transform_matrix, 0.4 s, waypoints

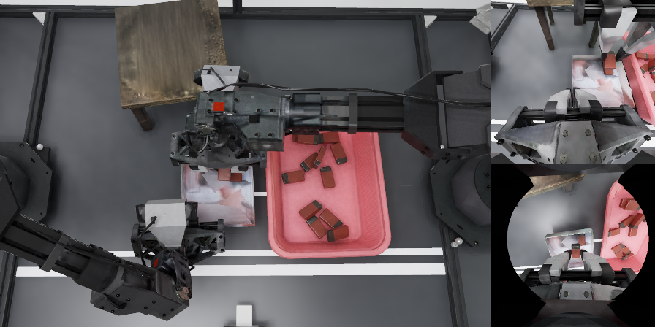R 34 34 101, -5 -5 -100, -5 -100 5, 22. L -31 110 53, 75 4 -66, 5 -100 0, 2. Camera -172 0 795, 29 -1 -96, 0 -100 1
right matrix: 0.998 -0.045 -0.048 0.034 -0.048 -0.998 -0.050 0.034 -0.046 0.052 -0.998 0.101; gripper: 0.022
left matrix: 0.660 0.051 0.749 -0.031 0.037 -0.999 0.035 0.110 0.750 0.004 -0.661 0.053; gripper: 0.002

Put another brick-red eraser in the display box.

right matrix: 0.994 0.050 -0.095 0.035 0.049 -0.999 -0.020 0.045 -0.096 0.016 -0.995 0.061; gripper: 0.011
left matrix: 0.660 0.051 0.750 -0.031 0.036 -0.999 0.036 0.110 0.751 0.003 -0.661 0.053; gripper: 0.000
